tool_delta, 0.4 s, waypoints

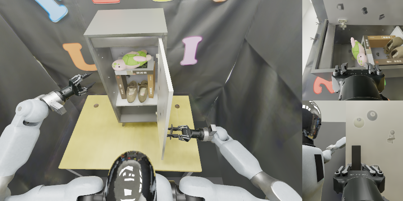R 84 725 361, -99 -17 0, 0 0 100, 30. L -323 504 569, 59 11 80, -6 99 -9, 59. Camera 1250, -2 78 63, 100 2 0

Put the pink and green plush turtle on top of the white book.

R500500500500500500470 L485505471502502500501
